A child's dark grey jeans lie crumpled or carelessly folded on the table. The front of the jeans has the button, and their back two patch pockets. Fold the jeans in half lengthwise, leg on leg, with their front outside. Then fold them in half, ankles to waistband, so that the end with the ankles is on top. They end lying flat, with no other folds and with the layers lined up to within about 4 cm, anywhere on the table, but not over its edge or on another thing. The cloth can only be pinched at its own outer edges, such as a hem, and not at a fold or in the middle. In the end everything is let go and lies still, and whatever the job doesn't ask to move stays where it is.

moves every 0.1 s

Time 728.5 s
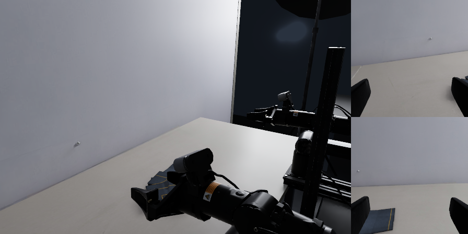C517 R572570486414503552552511585100 L488573370423509563564510576100

R492497495498495495492 L502495509497504496492
R484495489496490490492 L504489518494509491492
R477492486495487486488 L505485527492512489488
R474491485495486484492 L506483532492514488492
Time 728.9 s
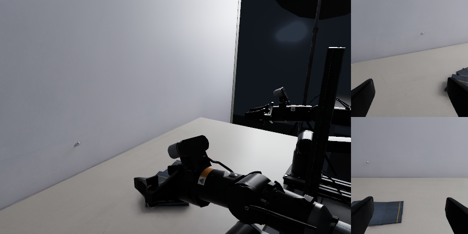C517 R567568483410515542543511590087 L489571375430520569571510570087

R473493485496486483488 L507486535491514487488
R472496484496486483491 L507489537490514487492
R471498483497486483488 L508492540489513488488
R470500483498486483492 L509494542489513488492
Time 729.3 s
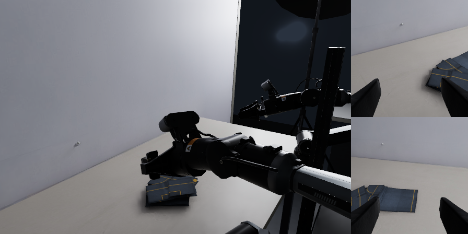C517 R558567477409534526530509595072 L492567387445537575582507556072

R470501482499487483488 L511497544489513489489
R470503481500487483491 L511499544488512490492
R479502487500491488495 L509501531491509493500
R480504488501492489492 L510503531492508494492
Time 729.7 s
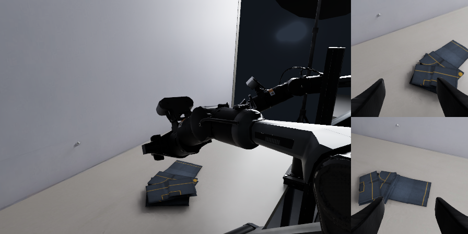C517 R549568471414549513519506598061 L495567400459551576589505545061

R478506486501492488492 L513505534491509494492
R479505486501492489495 L512505532492509494500
R479507485501492489491 L514506532491509494492
R479508485502492489492 L516509533491509495492
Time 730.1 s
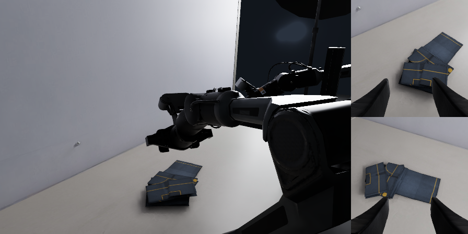C517 R543570466420559505510505599050 L498569410470560574593504536050

R479508484502492489500 L518509533491509494500
R482508486502493491492 L517509528493507495492
R486507489502495492492 L515508522494506496492
R489507491502496493495 L513507518495505497500
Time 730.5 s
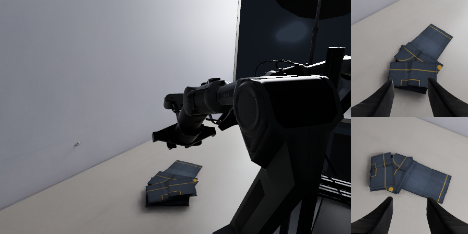C517 R538574461427568500503503600041 L503573419478568570596502528040

R491504493502497495500 L511506515496504497500
R492503495502497497500 L509504512497503497500
R493503496501498497500 L509503510498502497500
R493502497501498497500 L508503510498502498500
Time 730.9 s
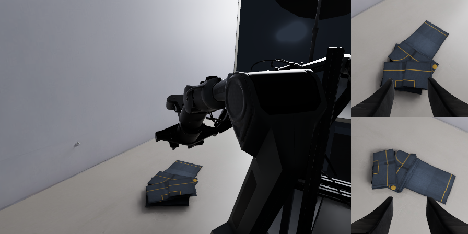C517 R536576459430571499500502600040 L505575422482571568597501525040

R494502497501498497500 L508503509498502498500
R494502496501498498500 L507503509498502498500
R495502496501498498500 L506502508498502498500
R496500498 L505501506
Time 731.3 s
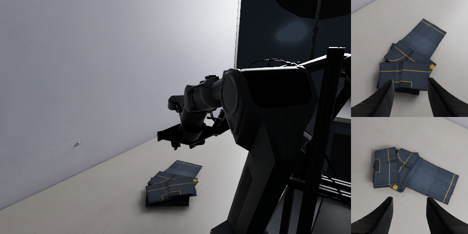C517 R534576458432573498499502600040 L506576424483573567597501523040

R497499500 L505499504
R497499501 L504499502
R498499500 L503499502
R498499500 L503499502
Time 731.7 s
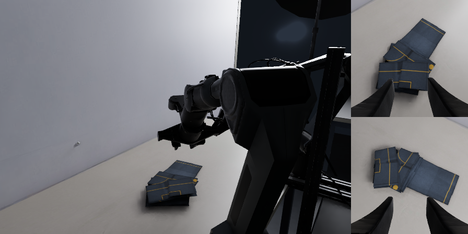C517 R534576458432573498499502600040 L506576424484573567597501523040

L503499502
L503499502
L502500501
hold
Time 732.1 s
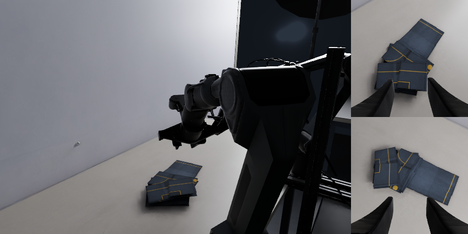C517 R534576458432574498498501600040 L507576425485573567597500522040

hold
hold
R493507508500504494500 L496503503496505505500
R486514516499507488500 L493506507492509509500
R482521523497511484500 L490508509489513512500
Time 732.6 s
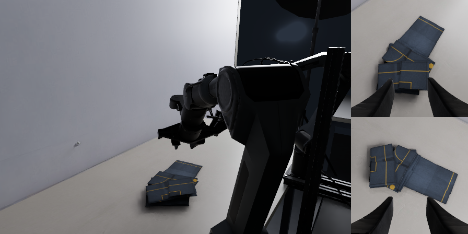C517 R531579460438579500501501600040 L506577427486576564598505517040

R482524527496513483500 L488509509488515513500
R484526528496514483500 L487509508488516514500
R486527528495514482500 L485510507488516514500
R488528529495514482495 L484510507488516513500
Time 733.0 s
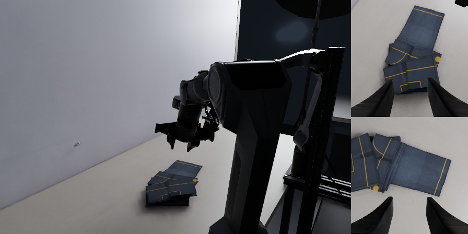C517 R525587469455589505515502599039 L504580430487581556598518497040

R490530530495514482495 L484510506488517513500
R492531530495514483500 L484511506488517513500
R494532530494514483500 L484511506487517512500
R497533530494514483500 L484512506487517511500
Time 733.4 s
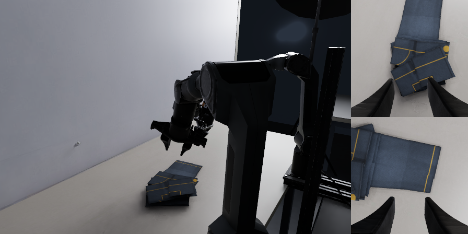C517 R521598479475597506529502596036 L500584433487587548593528476040

R499533529494514483500 L484511505488518511500
R502523519495510488500 L487508502492513508500
R503523519495510488500 L487508502492512508495
R504526521495511487500 L487509503491513508495
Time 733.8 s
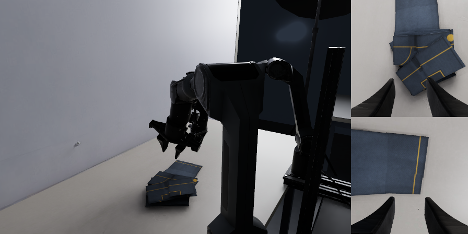C517 R520607487490599504539500592036 L497587435487590541585532458037

R503521517496510490500 L489507502492510506500
R505512509497507494500 L488509502491512506500
R504503502498504498500 L486510502490514507500
R502498500499503500500 L484512503488517508500
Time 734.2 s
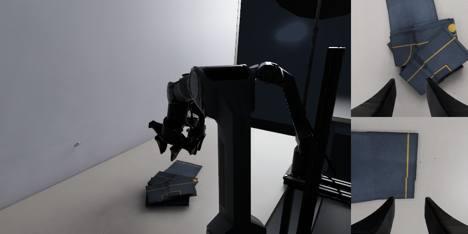C517 R521611490497600502544500590036 L494590437488593535576531443036

R502498500 L484514503488519508500
R502498500 L484515502488519507500
R502498500 L484515502488519506500
R501498500 L484515501487519506500
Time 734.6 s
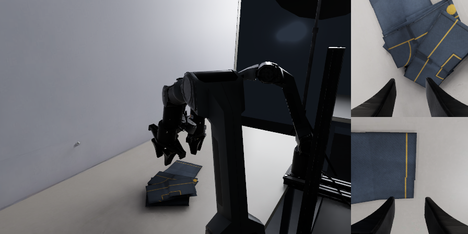C517 R521611490497600502546500589036 L491596439489596526560527425035

L485515501487520506500
L486514500488519505500
L487512499490516504500
L488510498491513503500
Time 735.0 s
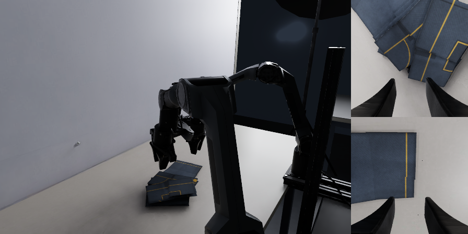C517 R521611490497600502546500589036 L488600441489598517542520412035

L490506497494508502500
L491505497495507502500
L491506496495507502500
L491507497494508502500
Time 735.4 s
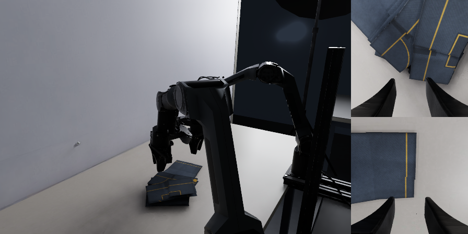C517 R521611490497600502546500589036 L486603441490599514534516407035

L490507497493509502500
L491505496494507502500
L492503495496504502500
L494501495498502502500
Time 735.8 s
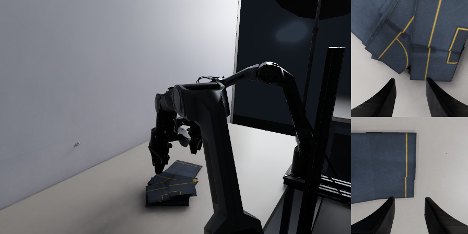C517 R521611490497600502546500589036 L485604442491599510527512405035

L494500496
L494500496
L494499496
L496499496
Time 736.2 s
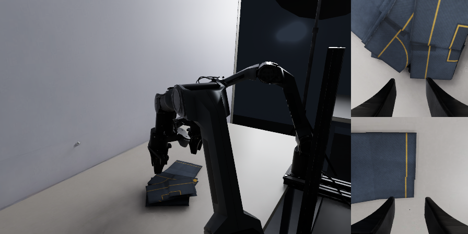C517 R521611490497600502546500589036 L484604441490599510527512404035

L498500497
L499500497
L500500498
hold
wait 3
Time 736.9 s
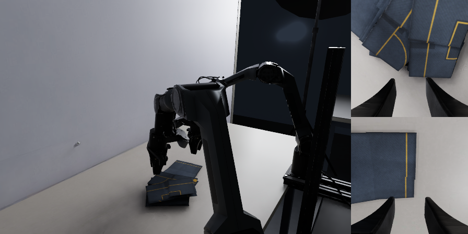C517 R521611490497600502546500589036 L484605441489599509527511404035

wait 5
R501504500 L501502500
R501506501 L502504501
R501509501 L503506501
R500510501 L503506503
R499512501 L504507504500501500500
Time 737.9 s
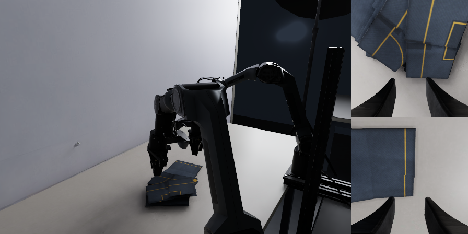C517 R522612490498600501546500589036 L484605440490599508527510404035

R498513501 L504508505
R499514501 L505509505
R499514502 L505511505
R499514502 L505512505501501500500
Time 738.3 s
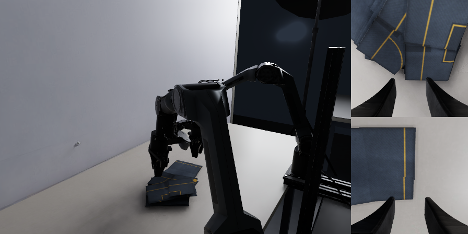C517 R522615490497600501547500588036 L485607440490599507526510404035

R499514502 L504512506
R499514501 L504512506
R499514501 L505511506
R499514501 L505511506501501500500
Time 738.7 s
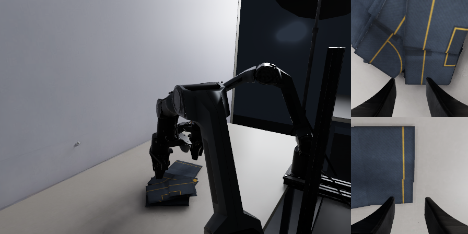C517 R522618490497600501547500588036 L486609440490599508525510404035

R499514501 L505511506
R499514502 L504512506
R499514501 L504513506
R499514501 L503513505
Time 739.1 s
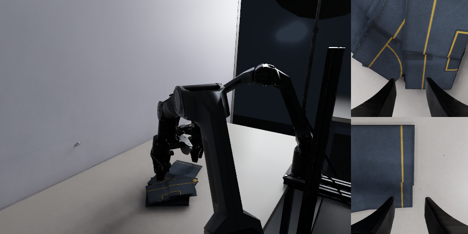C517 R522620491497600501547500588036 L486611441490599508525510404035

R499513501 L503512505
R499513501 L502512505
R499513501 L502513505
R499512501 L501512505
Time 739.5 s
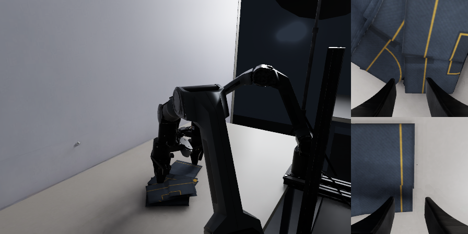C517 R522623491497600501547500588036 L487613441490599508524510404035

R499513501 L501513505
R499513501 L501513505
R499513500 L501513505
R499513500 L501513505
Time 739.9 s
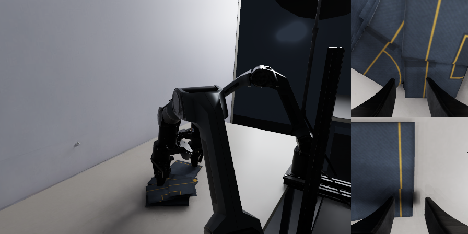C517 R522625491497600501547500588036 L486615441490599508524510404035

R499513500 L500513505
R499512500 L500512505
R499510500 L501510504
R499510500 L501507503
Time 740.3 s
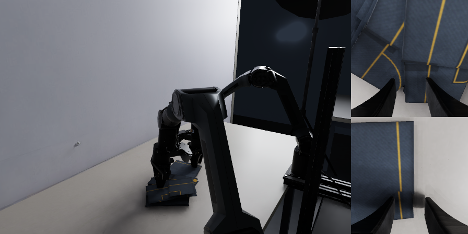C517 R522626491497600502547500588036 L486617441490599508524510403035

R500500500 L500500500500500500500
hold
hold
hold
R499501500500500501486 L499501503501500500486
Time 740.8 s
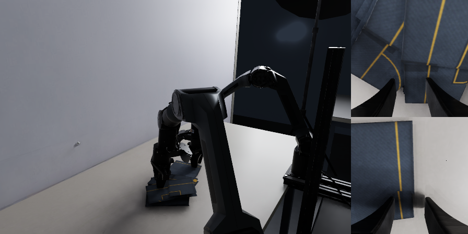C517 R522626491497600501547500588033 L486618441490599508524510403032

R499501500500500501486 L499502505501500500486
R499501501500500500470 L499502505501500500471
R501502501500500500477 L499502505501500500477
R500502499500499500489 L499502505501500500489
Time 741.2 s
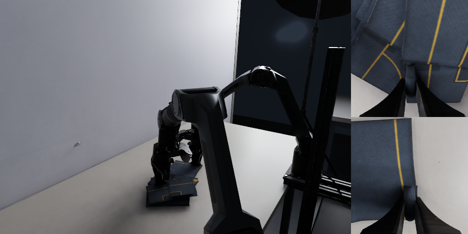C517 R522626491497600501548501588011 L486618441490599508524510403012

R500502499500500500489 L499502504501500500489
R500502499500500500489 L499502504500500500489
L499502504
L500501503
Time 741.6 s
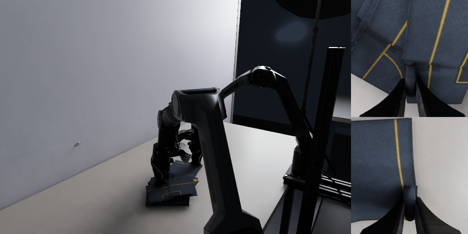C517 R522626491497600501547501588011 L486618442490599508524510404012

hold
hold
hold
R494499502500497499490 L501498494500492500490
R489497504500494499490 L501496488499484500490
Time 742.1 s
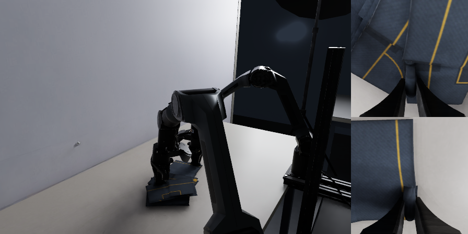C517 R521626491497600501547501589011 L486618442490599508528511404012

R484496506500491499490 L502495483499478499490
R483495506500490500490 L503494480498476499490
R483495506500490500490 L505495479498475499490
R483495506500490499490 L506496479498475500490
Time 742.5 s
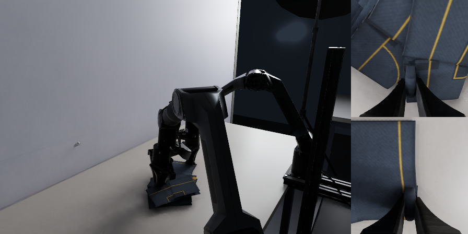C517 R515626493496600501537500593011 L487617437489599504551509415012

R483495506500490499490 L508497479498475500490
R484495505500490499490 L509497480498476499490
R484495504500490500490 L511498481499476499490
R483496504500490500490 L513498481499476499490
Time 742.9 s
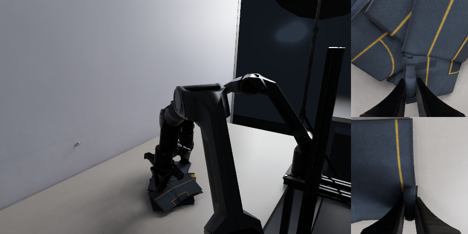C517 R510626495496600501527500596011 L489616432489599500572508431012

R483496503500490500490 L515499482499475499490
R483496502500490500490 L516499483498475499490
R484496502503490499490 L517498484498475499490
R484496502506489498490 L519498484499475498490
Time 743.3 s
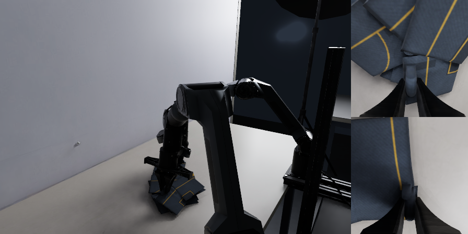C517 R504626496496600501517499599011 L493616428490599495588507453012

R483496501509489498490 L521498485499475498490
R484497502511489498490 L522499487499475498490
R483497502505490502490 L524499489499475498490
R483497502498490505490 L525499489499475497490
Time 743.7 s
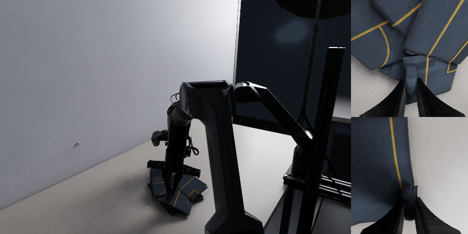C517 R500626495497600509505492600011 L498616425491599493597507478012

R483498501493489507490 L526499490500474497490
R482498501490490508490 L527500492500474497490
R481498501496490506490 L527500494500474497490
R482499501503490504490 L528500495500475497490
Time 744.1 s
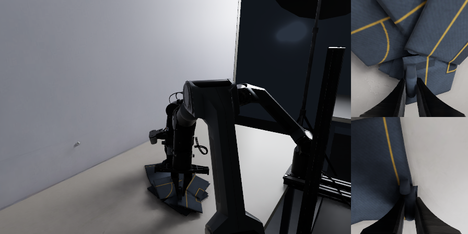C517 R494626495489599500494499600011 L505616424495599491600505505012

R484499501508490502490 L528500496500474497490
R484500500511490501490 L528501498499474498490
R484500499512489502490 L528501500500474498490
R485501500512489502490 L528501501500475497490
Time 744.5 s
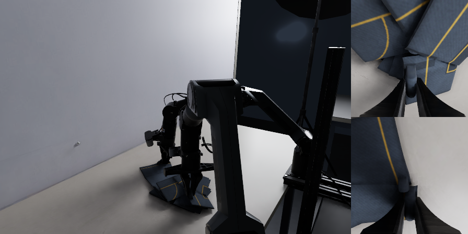C517 R489626494486599509484489598011 L513616424498600491595504532012

R485501500512490502490 L528502503500475497490
R485502500512490502490 L528502505500474497490
R487502500508491501490 L526503507500476498490
R489503499505492500490 L523503508500478498490
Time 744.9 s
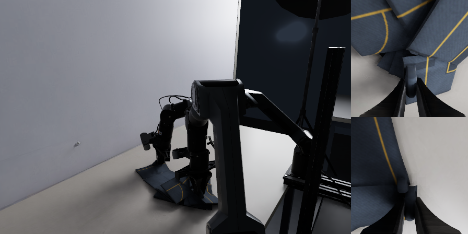C517 R484625493481597517474478594011 L520617426502600491583503555012

R492503499502493499490 L520502509501482498490
R497504500501495498490 L514501506501488498490
R499504500501496498490 L512501506501490498490
R500504499500497498490 L512501507501491498490
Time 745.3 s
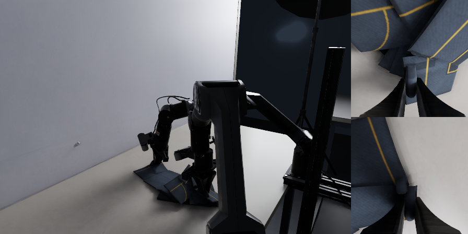C517 R481625493479596518468476592011 L524617427504600491575503566012

R499504499500497498490 L512501507501491499490
R499504498500496497490 L513501507501490499490
R499505497500496497490 L513501507502490499490
R501505497500497497490 L511501506502492499490
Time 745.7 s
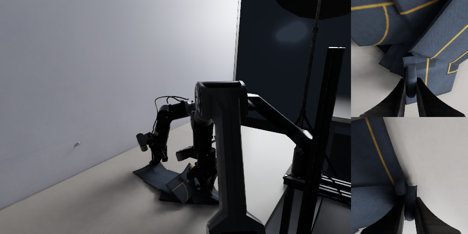C517 R479625493479596518465475590011 L526617429504600492569503573012

R502505498499499497490 L509501505502495498490
R503505498 L506501504501497498490
R504505499 L505501503
R504505498 L505501503
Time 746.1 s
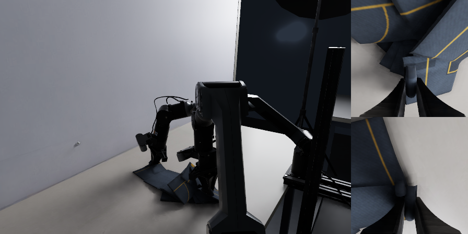C517 R479625493479596518464476590011 L527617429505600492567502574012

R504505498 L504501503
R504504499 L503501502
R503504499 L503501502
R502504499 L502500501
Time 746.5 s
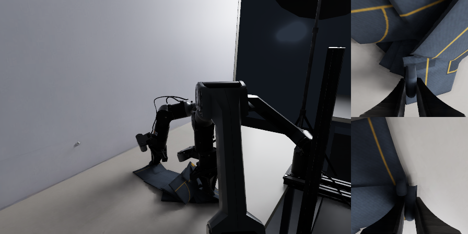C517 R479625493480596517464476590011 L528617430506600493566501575012

R502503499
R502503500
R501503500
R501503500
R502503499 L500500500500500501514
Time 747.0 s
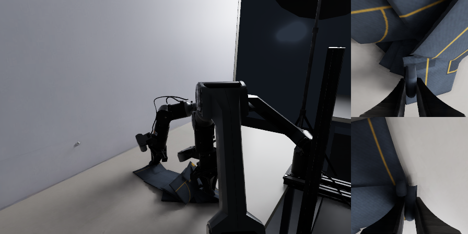C517 R479625493480596517464476590011 L528617430506600493566501575012

R501502500 L500500500500500501505
R501502500
R502502500
R501502500 L498500500
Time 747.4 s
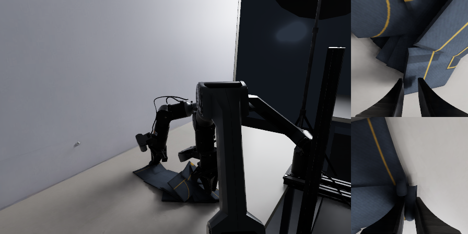C517 R479625493480596517464476590011 L529617430506600493566501575016

R501502499
R501502499
R501502500500500500514 L499500500500500500515
R501502500500500500505 L499500500500500500515
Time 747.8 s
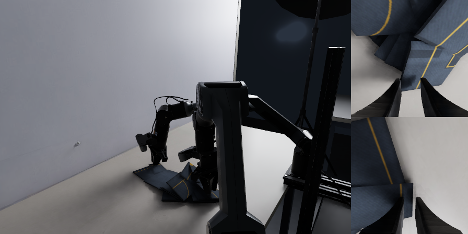C517 R479625493480596517464476590016 L529617430506600493566501576026

R502503500 L499500500500500500508
R503503500
R502502500
R502502500
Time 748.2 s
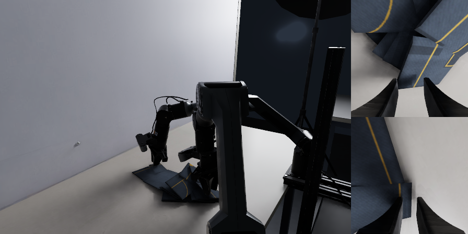C517 R480625493480596517464476590016 L529617430506600493566501576031

R502503500
R502503500500500499515 L499485500503500500500
R502502500500500499515 L498470501506500501500
R502503500500500499509 L498458501508500501500
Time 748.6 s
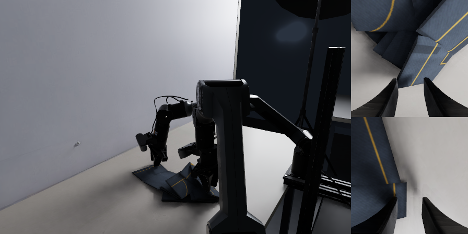C517 R479625493479596517464476590029 L528613431506600497566498576031

R503489499501500501500 L497462499506503501500
R504474499502500503500 L495471496504506500500
R504463499503500504500 L494479496503508499500
R507452497502504506500 L491485496503514498500
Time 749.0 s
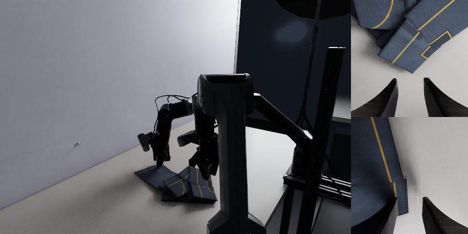C517 R483623492482597517463478590030 L527605431505600503570494571031

R511443496500508509500 L490488496503518497500
R508449499500507509500 L494491497502515497500
R515456498498510509505 L495493497503516497500
R521462496495513508505 L494494497503517496500
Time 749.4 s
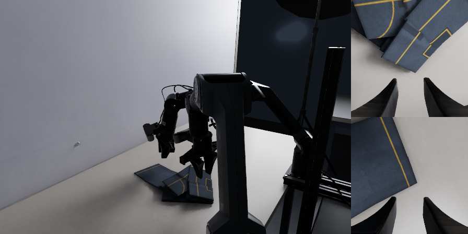C517 R489614489482597516472479594033 L523603431508600504582491557031

R518468497495512508500 L495494497503515497500
R519468496495514509500 L495495498503515497500
R523468496495515509500 L493496498504516497500
R521470498495514509500 L495496498503515496500
